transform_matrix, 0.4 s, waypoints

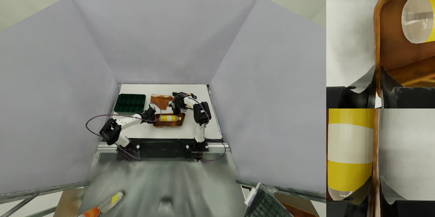R 317 -116 44, -19 65 -74, 98 5 -21, 8. L 226 87 55, 38 -25 -89, -10 -97 23, 6. Camera -164 -13 964, 52 1 -86, 0 -100 -1
right matrix: 0.100 0.976 -0.195 0.317 0.760 0.051 0.648 -0.116 0.642 -0.213 -0.737 0.044; gripper: 0.008
left matrix: 0.920 -0.097 0.381 0.226 0.001 -0.968 -0.249 0.087 0.393 0.230 -0.891 0.055; gripper: 0.006

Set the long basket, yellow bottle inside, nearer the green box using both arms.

right matrix: 0.096 0.977 -0.189 0.315 0.761 0.050 0.647 -0.116 0.642 -0.206 -0.739 0.043; gripper: 0.030
left matrix: 0.916 -0.076 0.394 0.230 0.011 -0.977 -0.215 0.091 0.401 0.201 -0.894 0.044; gripper: 0.030
